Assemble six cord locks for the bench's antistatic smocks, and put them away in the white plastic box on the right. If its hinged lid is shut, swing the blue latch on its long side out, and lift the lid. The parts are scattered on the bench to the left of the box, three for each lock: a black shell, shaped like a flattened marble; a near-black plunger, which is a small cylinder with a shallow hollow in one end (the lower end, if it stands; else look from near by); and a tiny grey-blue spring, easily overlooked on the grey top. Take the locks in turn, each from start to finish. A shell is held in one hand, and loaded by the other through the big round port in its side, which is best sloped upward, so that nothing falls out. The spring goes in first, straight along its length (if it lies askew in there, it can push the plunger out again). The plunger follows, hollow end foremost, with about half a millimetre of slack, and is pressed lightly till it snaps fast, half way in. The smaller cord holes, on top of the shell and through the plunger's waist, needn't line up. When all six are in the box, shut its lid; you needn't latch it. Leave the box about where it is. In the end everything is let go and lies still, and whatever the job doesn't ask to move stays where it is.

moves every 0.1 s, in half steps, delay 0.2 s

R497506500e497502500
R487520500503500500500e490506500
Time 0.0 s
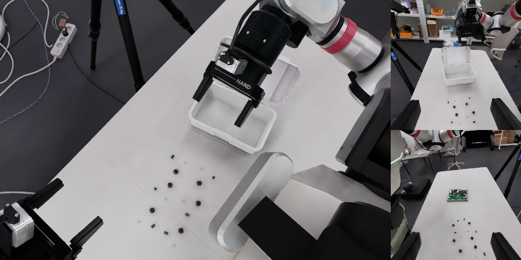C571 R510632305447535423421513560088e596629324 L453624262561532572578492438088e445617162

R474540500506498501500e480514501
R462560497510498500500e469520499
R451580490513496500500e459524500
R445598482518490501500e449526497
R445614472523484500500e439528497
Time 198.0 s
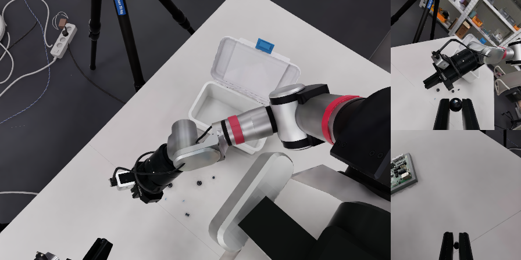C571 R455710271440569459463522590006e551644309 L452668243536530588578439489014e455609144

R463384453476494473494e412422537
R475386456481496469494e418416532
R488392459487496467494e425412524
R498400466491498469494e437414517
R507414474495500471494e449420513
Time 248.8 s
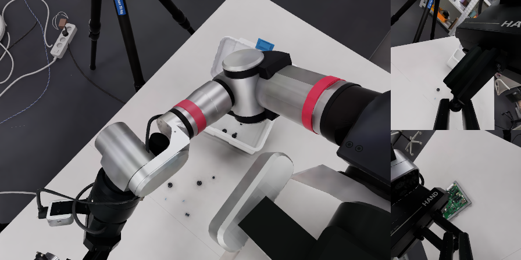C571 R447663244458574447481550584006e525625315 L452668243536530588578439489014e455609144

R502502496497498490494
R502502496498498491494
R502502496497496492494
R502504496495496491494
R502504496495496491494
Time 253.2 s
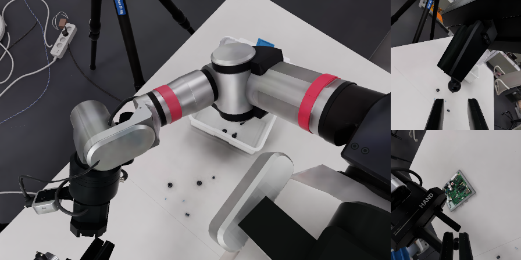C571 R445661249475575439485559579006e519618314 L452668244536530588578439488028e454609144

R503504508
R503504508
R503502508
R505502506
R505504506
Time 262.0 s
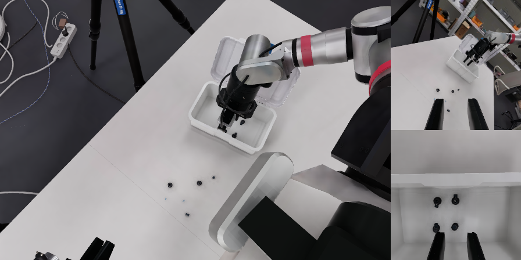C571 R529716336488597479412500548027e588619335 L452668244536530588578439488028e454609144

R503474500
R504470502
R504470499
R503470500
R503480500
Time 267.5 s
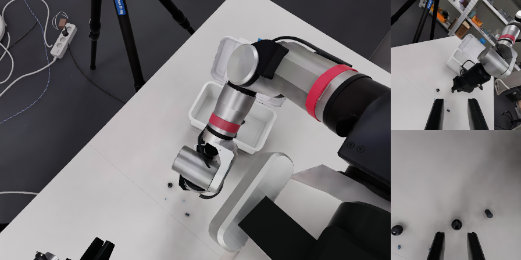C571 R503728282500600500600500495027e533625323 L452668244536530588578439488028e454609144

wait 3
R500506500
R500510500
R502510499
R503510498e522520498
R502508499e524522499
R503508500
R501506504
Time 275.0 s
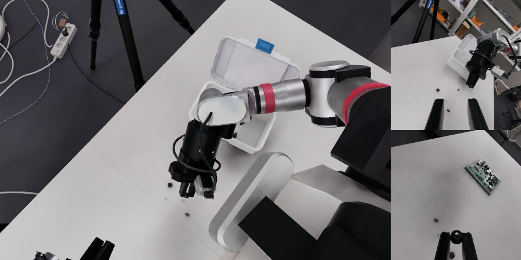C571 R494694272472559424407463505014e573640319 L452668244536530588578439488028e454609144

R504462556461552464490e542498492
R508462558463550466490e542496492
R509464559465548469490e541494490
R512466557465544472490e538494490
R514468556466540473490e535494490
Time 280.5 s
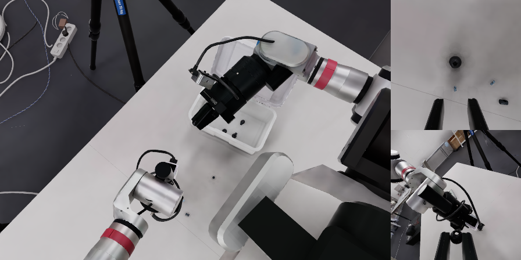C571 R501668310427530439466562571014e598636313 L477728269500600500597500474028e457632219

hold
L500510497500500500489
L499520496500502500489
L501524494500502500494
L501524494
L502516496
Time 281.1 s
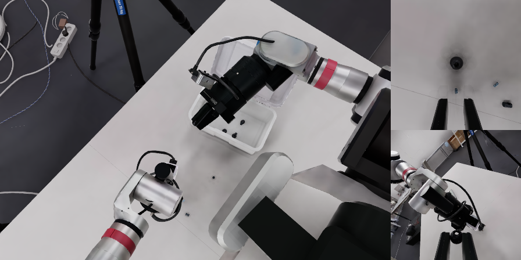C571 R501668310427530439466562571014e598636313 L476731269500600500596500474018e458633219

L502514496
L502514499
L502512499
L502508499
L502506499
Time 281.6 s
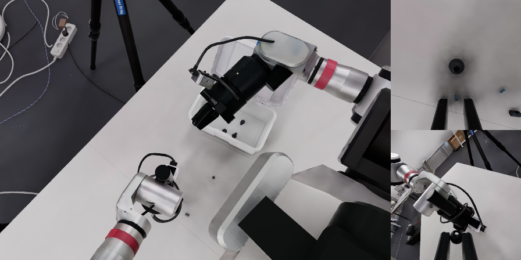C571 R501668310427530439466562571014e598636313 L476734268500600500596500474018e460634219

L502504499
L502502499500500497488
L502502499502500499488
L499502498500500500495
hold
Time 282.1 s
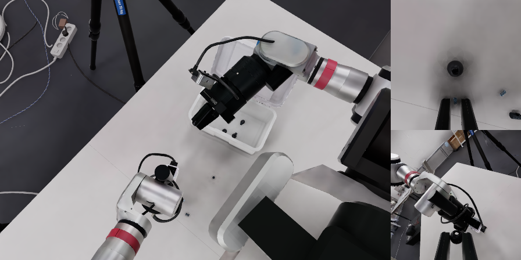C571 R501668310427530439466562571014e598636313 L477735269501600500596499473007e461634220

hold
hold
L500492497
L500482497
L498476501
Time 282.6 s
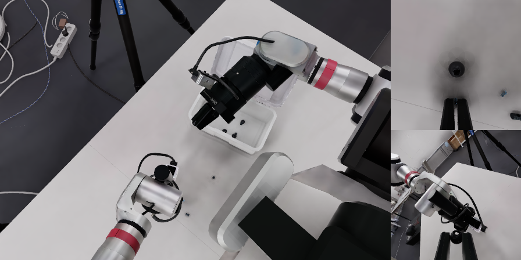C571 R501668310427530439466562571014e598636313 L477735269501600500596499473003e460634219

L497474505
L497474505
L498474504
L498484504
L498494504
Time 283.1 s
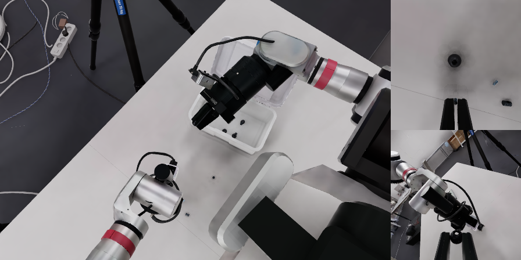C571 R501668310427530439466562571014e598636313 L477730268501600500596499473003e458633218

L497498502
L497498502
L497498502
L497498502
L500498503
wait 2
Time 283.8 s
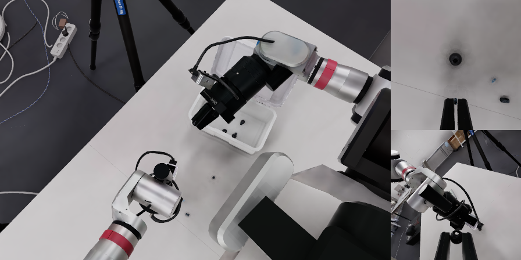C571 R501668310427530439466562571014e598636313 L476729268501600500596499473003e457632218

hold
L497498502501502502500e499500498
L489494512507510505500e496498498
L480490523513522510500e492494496
L472484535518534516500e489492496
L468476546522544521500e486490496
L465466556526550526500e483488495
L467456565528558529500e481486492
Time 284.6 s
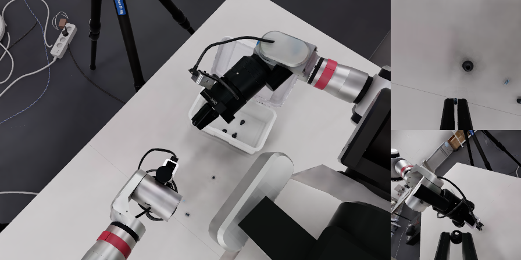C571 R501668310427530439466562571014e598636313 L471726275493599511589512456003e455630217

L475444571529564533500e480484491
L483434575533568538500e480482491
L496424575532570541500e477480490
L508414568532572544500e477478487
L521406565533572545500e477478487
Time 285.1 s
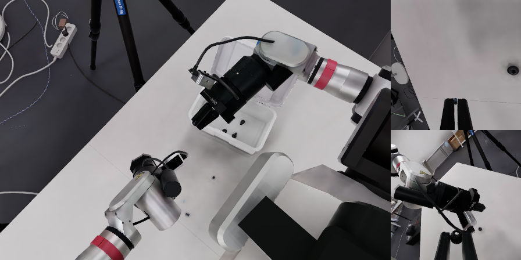C571 R501668310427530439466562571014e598636313 L465712293480587546543550425003e450626215

L532404556533570548500e477478487
L543402545533568548500e480478488
L552404533532564546500e480478488
L556408522530556545500e483480488
L558416512529550543500e485482491
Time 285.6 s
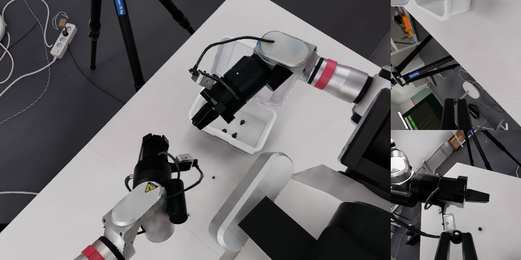C571 R501668310427530439466562571014e598636313 L473684309491557582462574445003e444621212

L557426504525546539500e487484490
L550436499523538533500e488484492
L542448495518530526500e492488493
L533464494513522520500e493492495
L519480495509512511500e498496497
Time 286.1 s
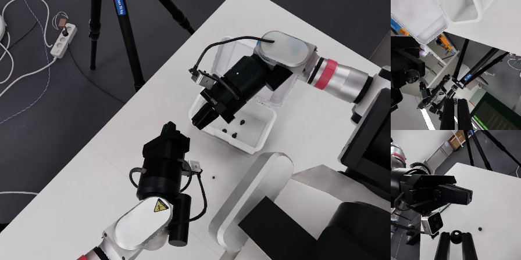C571 R501668310427530439466562571014e598636313 L486666311508538592426564480003e441617210

L508494497504504505500e499498498
hold
hold
hold
hold
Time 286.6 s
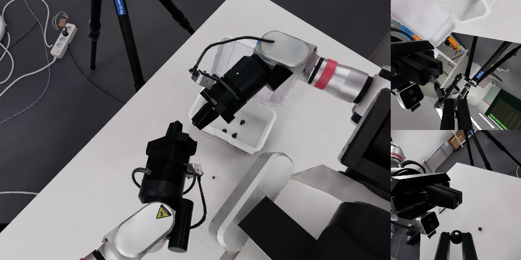C571 R501668310427530439466562571014e598636313 L489663310513533593420560489003e440616210

L511498507
L520496512
L528494516
L525496516
L527500514
L527504512
L519508505
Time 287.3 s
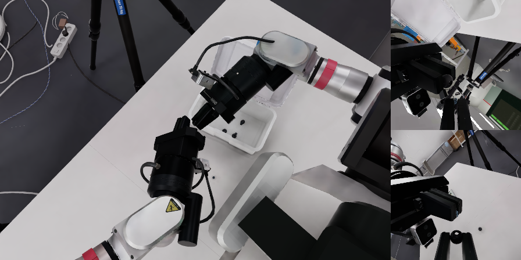C571 R501668310427530439466562571014e598636313 L494662313513533593420560490003e442616214

L513510500e506500513
L508510497e503498510
L506506498
L504504499
L504506499
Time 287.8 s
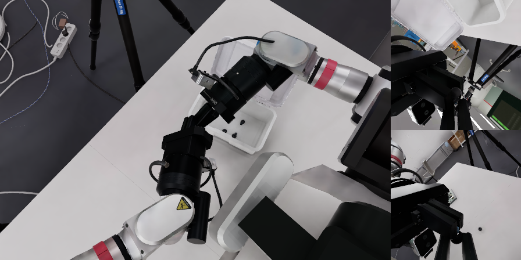C571 R501668310427530439466562571014e598636313 L498663314513533593420559490003e444617217

L503504498
L502504499
L500502500499500498515
L502502499499500498515
L502502499500500500509
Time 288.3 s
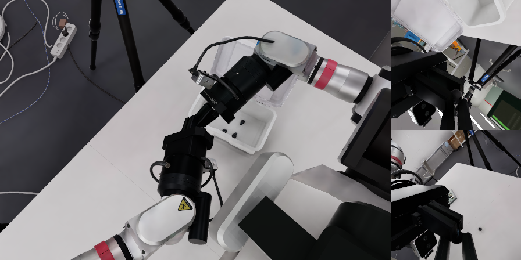C571 R501668310427530439466562571014e598636313 L498664314513533593420559490006e445618218

hold
hold
hold
L494494502
L488486507
L484484505
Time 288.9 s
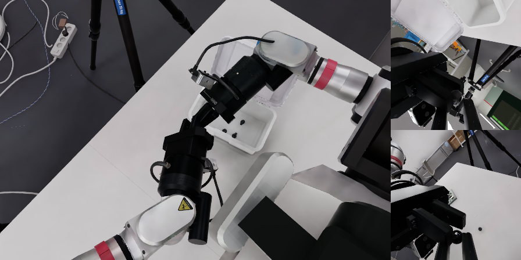C571 R501668310427530439466562571014e598636313 L498664314513533593420559490017e444618217

L484488500
L483494495
L485494497
L489494499
L492496496
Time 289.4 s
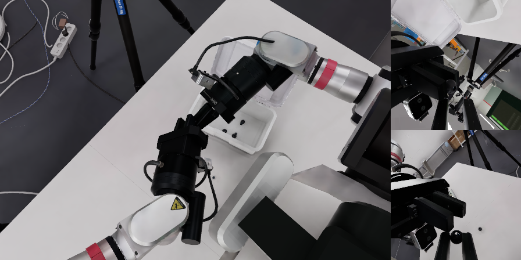C571 R501668310427530439466562571014e598636313 L495662314513534593420559489017e443615216

L492498496
L491500495
L491502495
L491500495
L492500493
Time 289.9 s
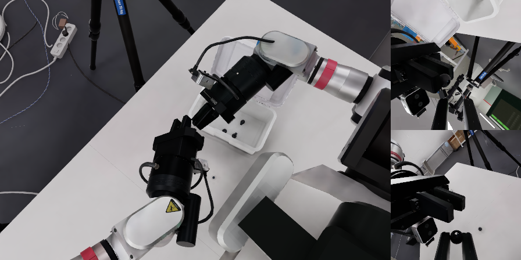C571 R501668310427530439466562571014e598636313 L492662313513534593420559490017e441615214

L493500495
L493502495
L491502495
L491500495
L491500495
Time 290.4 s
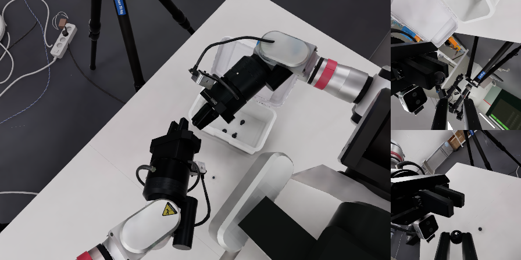C571 R501668310427530439466562571014e598636313 L491662311513534593420559490017e441614213

L493500495
L493500495
L496498498
hold
hold
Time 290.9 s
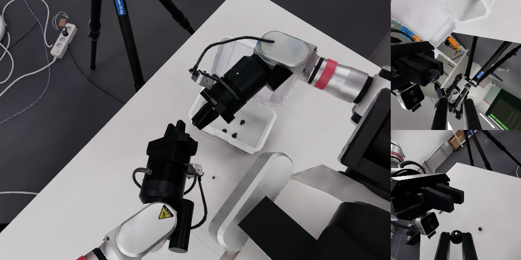C571 R501668310427530439466562571014e598636313 L489663310513534593420559489017e440614211

hold
L498500501500498497500e500502500
L496504501498496494500e502504499
L493510501496492488500e502506499
L490516500492486481500e504506502
L487520500491482476500e507510502
L486524501491480469500e506512501
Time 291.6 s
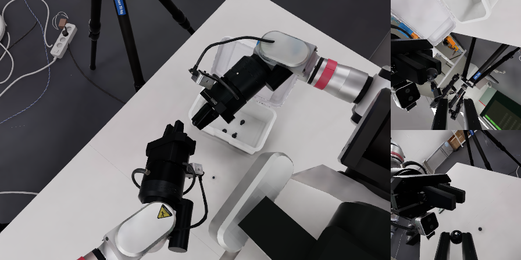C571 R501668310427530439466562571014e598636313 L488664310511535593425564485017e440615210

L482530499488476466500e508514501
L480536498487470462500e510516503
L481540495486466457500e510518503
L481544492485464456500e511518501
L478546489486460453500e511518501
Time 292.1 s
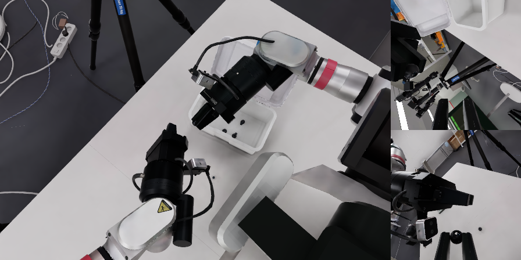C571 R501668310427530439466562571014e598636313 L483671310502542591454581463017e442618211

L480550485485456448500e513520500
L481554482486454447500e513520500
L484556480486450447500e516522500
L487560474483448447500e516522500
L491562469485446446500e517522499
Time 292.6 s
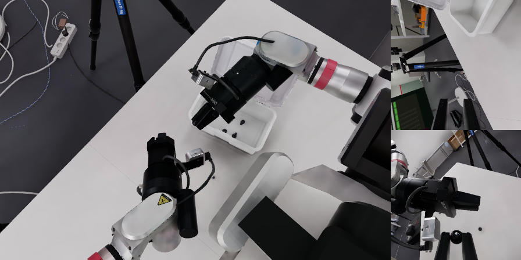C571 R501668310427530439466562571014e598636313 L477686305489558581518581445017e445623211

L493562465486442447500e517522499
L496562460485440448500e518522501
L502560458483438450500e520522499
L505560455484436451500e520522499
L513558452484436454500e520522499
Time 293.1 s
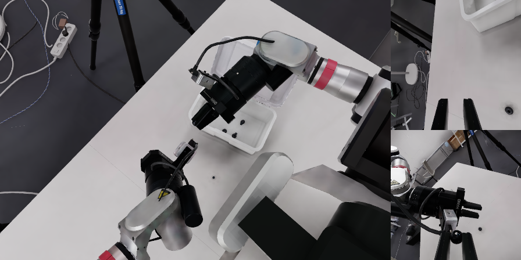C571 R501668310427530439466562571014e598636313 L476700297483573566574554459017e449628210

L515556448484436457500e522522498
L519552447485434461500e522520498
L522548447483436465500e520520499
L527544448483438465500e520518499
L530540448482438468500e519518498
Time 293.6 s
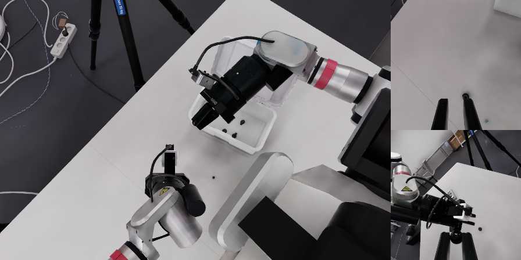C571 R501668310427530439466562571014e598636313 L479714283483588543598515509017e454633210

L530536448482442474500e519516498
L533530451481444476500e519516498
L531526452483448478500e516514498
L532522457484452482500e516512498
L530518461483456485500e514512499
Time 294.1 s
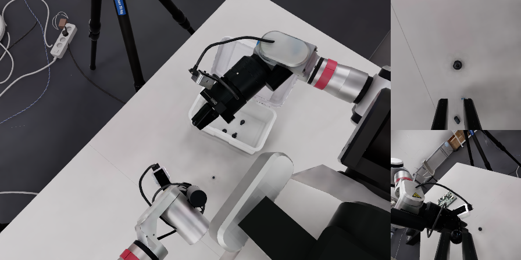C571 R501668310427530439466562571014e598636313 L487724270490597520581496558017e459637210

L531514465486462486500e514510499
L526512469487466490500e510508497
L522510473488472492500e512508498
L519506479489478493500e509506498
L513504484492484496500e506504501
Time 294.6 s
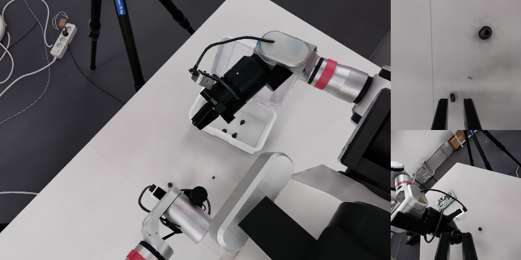C571 R501668310427530439466562571014e598636313 L494728261497600505555497584017e462640209

L509502493496490498500e504502502
L505502496e502502499
hold
hold
hold
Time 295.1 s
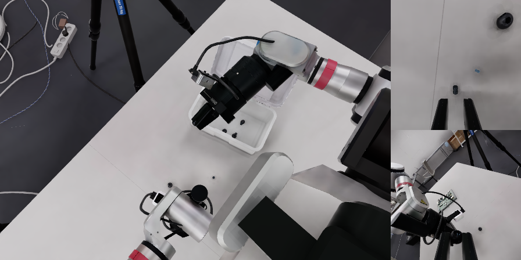C571 R501668310427530439466562571014e598636313 L496728258500600501546500589017e463641209

hold
L496506501
L491510505
L492510506
L493508508
L493508508
L492506506
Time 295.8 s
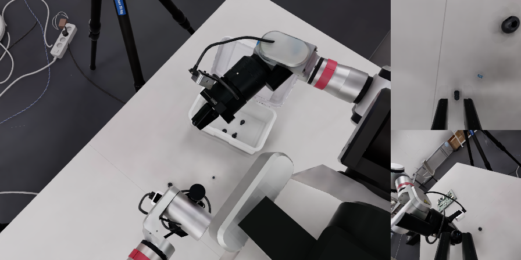C571 R501668310427530439466562571014e598636313 L494730259500600500545500589017e463641209

L495506507
L495506507
L495504507
L494504505
L495504507
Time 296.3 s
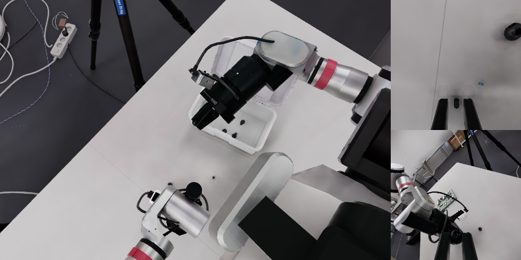C571 R501668310427530439466562571014e598636313 L493732259500600500545500589017e464641210

L495506507
L497506505
L498506501
L501508502
L503508500
